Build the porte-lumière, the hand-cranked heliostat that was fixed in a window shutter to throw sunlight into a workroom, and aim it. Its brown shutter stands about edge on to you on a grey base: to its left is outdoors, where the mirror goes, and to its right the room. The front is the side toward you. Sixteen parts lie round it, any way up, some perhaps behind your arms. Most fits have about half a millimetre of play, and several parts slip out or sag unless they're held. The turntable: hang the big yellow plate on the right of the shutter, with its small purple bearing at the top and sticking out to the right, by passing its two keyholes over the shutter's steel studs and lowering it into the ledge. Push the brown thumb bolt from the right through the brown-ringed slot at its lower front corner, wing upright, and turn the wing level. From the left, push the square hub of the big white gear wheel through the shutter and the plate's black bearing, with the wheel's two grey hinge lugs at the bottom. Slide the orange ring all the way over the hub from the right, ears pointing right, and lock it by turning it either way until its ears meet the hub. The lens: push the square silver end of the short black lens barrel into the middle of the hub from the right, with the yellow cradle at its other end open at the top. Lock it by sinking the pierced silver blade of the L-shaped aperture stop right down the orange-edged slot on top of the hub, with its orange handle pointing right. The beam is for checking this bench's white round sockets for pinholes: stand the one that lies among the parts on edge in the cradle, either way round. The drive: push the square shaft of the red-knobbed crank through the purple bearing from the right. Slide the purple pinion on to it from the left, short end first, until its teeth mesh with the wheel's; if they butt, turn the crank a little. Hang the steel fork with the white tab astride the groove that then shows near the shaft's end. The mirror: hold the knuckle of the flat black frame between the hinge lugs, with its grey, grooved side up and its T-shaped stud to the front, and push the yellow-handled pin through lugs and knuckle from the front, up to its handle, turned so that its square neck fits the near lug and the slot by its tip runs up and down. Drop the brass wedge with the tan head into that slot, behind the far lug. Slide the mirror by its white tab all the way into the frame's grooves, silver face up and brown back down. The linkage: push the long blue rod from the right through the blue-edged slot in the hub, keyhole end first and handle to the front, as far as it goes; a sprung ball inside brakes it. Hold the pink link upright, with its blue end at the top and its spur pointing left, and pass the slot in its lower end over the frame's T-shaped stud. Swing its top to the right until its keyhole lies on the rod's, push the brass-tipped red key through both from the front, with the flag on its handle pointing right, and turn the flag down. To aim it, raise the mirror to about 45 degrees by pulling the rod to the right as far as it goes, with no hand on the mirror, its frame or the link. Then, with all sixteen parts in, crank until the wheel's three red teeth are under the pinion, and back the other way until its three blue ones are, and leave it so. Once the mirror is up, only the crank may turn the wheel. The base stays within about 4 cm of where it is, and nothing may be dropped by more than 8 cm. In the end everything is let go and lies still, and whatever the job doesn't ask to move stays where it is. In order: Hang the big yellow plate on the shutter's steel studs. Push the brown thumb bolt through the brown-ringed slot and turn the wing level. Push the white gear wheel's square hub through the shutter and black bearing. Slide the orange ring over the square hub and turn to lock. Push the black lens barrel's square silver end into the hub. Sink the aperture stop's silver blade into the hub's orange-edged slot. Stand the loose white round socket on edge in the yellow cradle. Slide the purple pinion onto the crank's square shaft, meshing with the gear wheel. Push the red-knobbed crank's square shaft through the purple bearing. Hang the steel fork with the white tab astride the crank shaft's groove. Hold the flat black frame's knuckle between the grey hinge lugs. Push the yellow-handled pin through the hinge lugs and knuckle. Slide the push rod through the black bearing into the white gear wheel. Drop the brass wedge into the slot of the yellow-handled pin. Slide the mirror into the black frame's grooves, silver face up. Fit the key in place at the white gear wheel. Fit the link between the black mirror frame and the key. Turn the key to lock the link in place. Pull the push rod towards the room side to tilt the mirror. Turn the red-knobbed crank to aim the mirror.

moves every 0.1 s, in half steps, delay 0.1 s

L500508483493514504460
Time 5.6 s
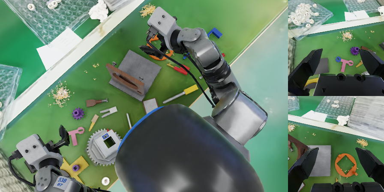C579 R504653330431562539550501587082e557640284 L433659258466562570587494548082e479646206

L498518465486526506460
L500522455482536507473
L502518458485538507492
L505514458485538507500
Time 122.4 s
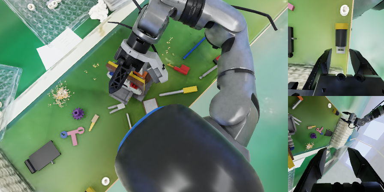C579 R483624282450557435490422439045e544604311 L451674203520595523571502430039e473603174

R493498510 L489502480492500503500
R494494511 L489500483492500503500
R494492509 L489500483492500503500
R494492509 L489500483493500504500
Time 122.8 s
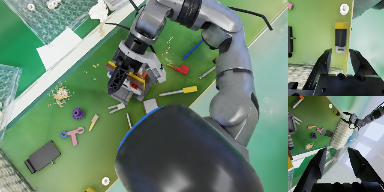C579 R483625282451558435491422438045e543605311 L451675202520595522571501430039e474604174

R494492509 L489500489496500504500
R496494507 L491498494
R497496506 L496500496
R497498503
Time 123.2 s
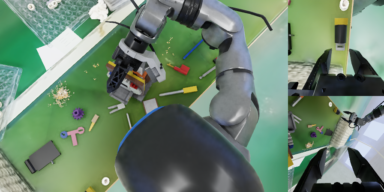C579 R482624283450557435491422438045e543605311 L450675201519596520571501430039e473604174

R500500503
R500500500
hold
hold
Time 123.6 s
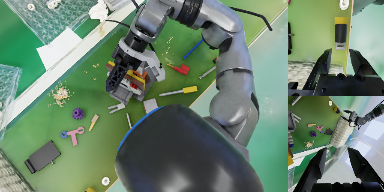C579 R482624283449557436491422438045e543605311 L449675201519596520571501430039e473604174

L501512501497500500500
L503524500
L506532497
L507536493496500499500
L510536496
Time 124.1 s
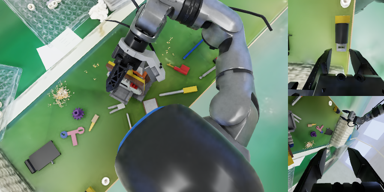C579 R482624283449557436491422438045e543605311 L449678201518596519571501429039e472606175

L511536497
L511530497
L510526496
L508520494
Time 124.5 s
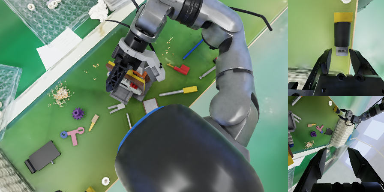C579 R482624283449557436491422438045e543605311 L450683202518597519571501429039e472609176

L506514497
L504508499
L504504499
L503502500499500499461
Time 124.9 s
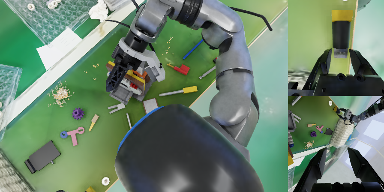C579 R482624283449557436491422438045e543605311 L451685201518597518571500429039e472611176

L503502500500500500461
L503502500500500500474
L501502499500498500474
L500502500500498500474
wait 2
L503490500
L503478500
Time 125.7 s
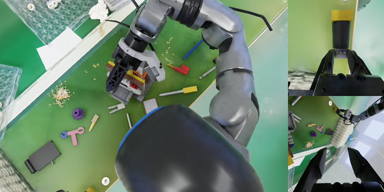C579 R482624283449557436491422438045e543605311 L451685201518597518571500429026e472610176

L500456503
L494438514
L493452518506502503490
L489472523507502504490
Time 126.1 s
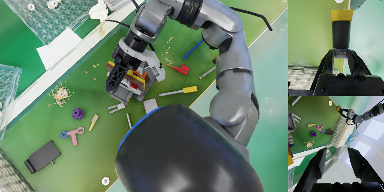C579 R482624283449557436491422438045e543605311 L452679199519597515571497430026e472605175

L490488518506500503490
L497494509
L500496508
L500496508
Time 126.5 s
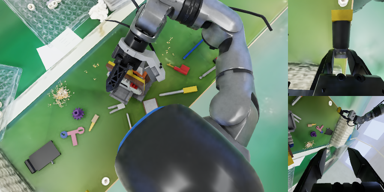C579 R482624283449557436491422438045e543605311 L450677200517597516571499430026e473604175

L500496506
hold
hold
hold
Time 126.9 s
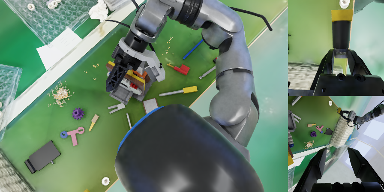C579 R482624283449557436491422438045e543605311 L450677201517597518571500430026e472604175

hold
L516496513497500483490
L527490527494498469490
L540486534493496459490
L547484529491492455490
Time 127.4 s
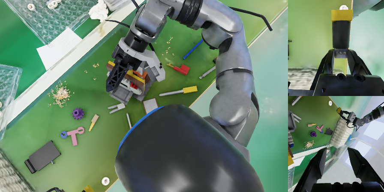C579 R482624283449557436491422438045e543605311 L452675205527595516570492429026e469603177

L551478531492492453490
L551474531494492452490
L553470529495494451490
L551468531497494452490
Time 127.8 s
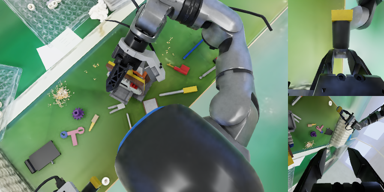C579 R482624283449557436491422438045e543605311 L460671212551585515567472432026e465605181

L550466529498494451490
L547464532500494452490
L543462536502494452490
L539460535501492453490e486512517
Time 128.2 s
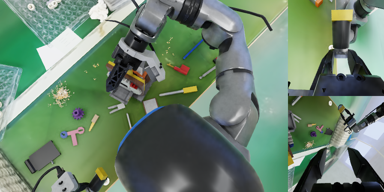C579 R482624283449557436491422438045e543605311 L467664219572567518559455433026e463609183

L536458538502492455490e485510519
L533458538502490455490
L532460542504488453490
L526458545505488455490
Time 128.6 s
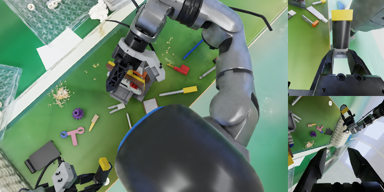C579 R482624283449557436491422438045e543605311 L473657227586545524548443433026e461612186

L523458545504488456490
L523460545502488455490
L520464548502486455490
L516464552502486455490
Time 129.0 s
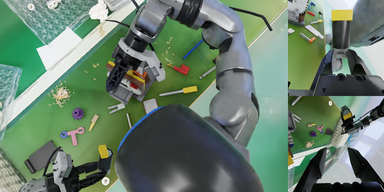C579 R482624283449557436491422438045e543605311 L477650235593521531537435434026e459615190

L515466556501486456490
L512466559501486456490
L510468564500484458490
L509470565498484459490
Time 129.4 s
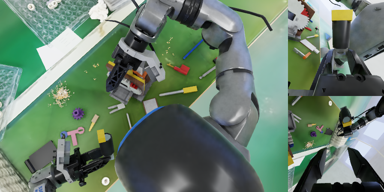C579 R482624283449557436491422438045e543605311 L481644245592495540524428435026e458620195

L509470571495486459490
L511470575497488458490
L513468572497490460490
L513472564498492467490
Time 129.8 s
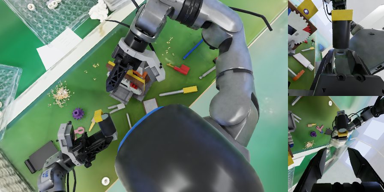C579 R482624283449557436491422438045e543605311 L483639258583472548510423437026e459627200

L512474554498496476490
L507480538498498484490
L507482530500500486490
L509482525503500489490
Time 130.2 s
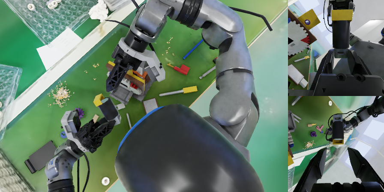C579 R482624283449557436491422438045e543605311 L485636266577461551501421439026e460632205

L509482525504500490490
L506482520501500493490
L506484517503502494490
L506482517503502494490
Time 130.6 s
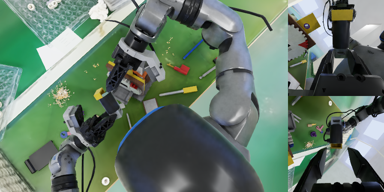C579 R482624283449557436491422438045e543605311 L486634270573457553497421439026e461633207

L507482518504502493490
L507484518504502493490
L504486513
L504490507
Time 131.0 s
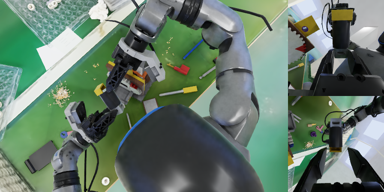C579 R482624283449557436491422438045e543605311 L487632272571453552494422438026e461634209

L503492503
L503492503
L503492503
L503492503
L504494501
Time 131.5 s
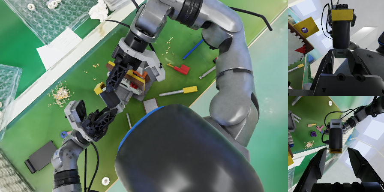C579 R482624283449557436491422438045e543605311 L487632273571453552494422438026e461634210

L504496501
L503496500
hold
hold
hold
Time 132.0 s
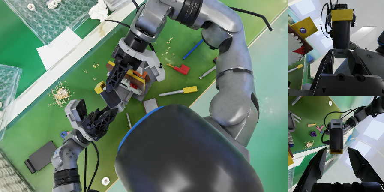C579 R482624283449557436491422438045e543605311 L487631273572452551493422437026e461634210

hold
R496506493
R490512487
R486518483
R486520486504500499500
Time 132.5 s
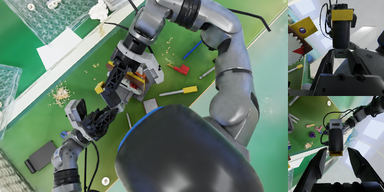C579 R481625282449556435491421440045e543606311 L487631273572452551493422437026e461634210

R491514492
R493512493
R494514492
R493518490
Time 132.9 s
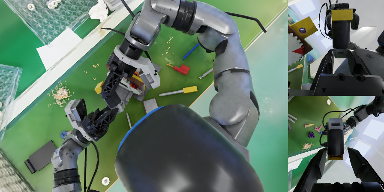C579 R479626280449556435491421439045e541608311 L487631273572452551493422437026e461634210

R494518492
R494516492
R496514493
R497512494
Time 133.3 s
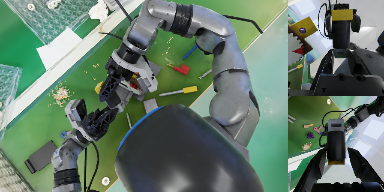C579 R477628278449556435491421439045e540609310 L487631273572452551493422437026e461634210

R499510496
R500510497
R501508499503498497460
R501508499501498499460
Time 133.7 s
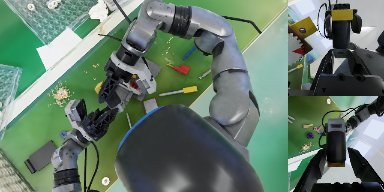C579 R477629278449557435490421439039e540610310 L487631273572452551493423437026e461634210

R501504499501498499468
R501504499503498500468e500492503
R501504499501498499469
R501504499
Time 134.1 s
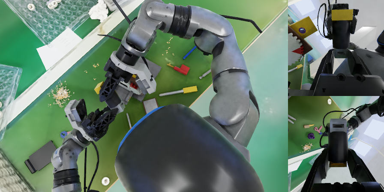C579 R477629278449557436490422439033e540609310 L487631273572452551493422437026e461634210

hold
hold
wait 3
L500502500500500500514
L500502500500500500509
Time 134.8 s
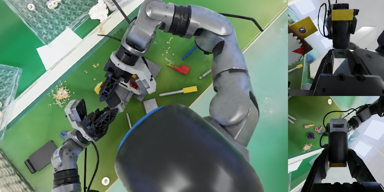C579 R477629278449557436490422438033e540609310 L487631273572452551493422437027e461634210

L500500500500500500506
R499496501
R499496501
R499496501
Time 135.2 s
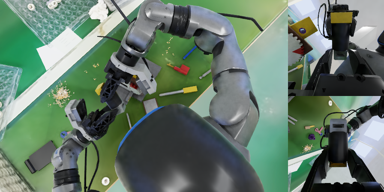C579 R477630277450558435490422438033e540609310 L487631273572452551493423437035e461634210

R499496501 L494504497
L491506494
L486512489
L484514487
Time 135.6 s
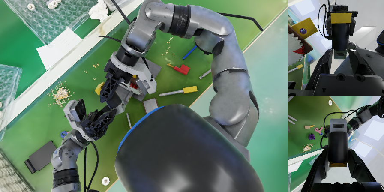C579 R477630278450558435490422438033e540609310 L486631273571452551493423437035e461634210

L487512490
L490512490
L490512490
L490512490
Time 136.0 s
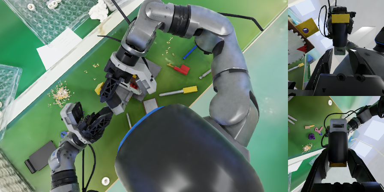C579 R477630278450558435490422438033e540609310 L484633271571452551492423437035e460634210

L489512492
L487512490
L491510492
L494508494
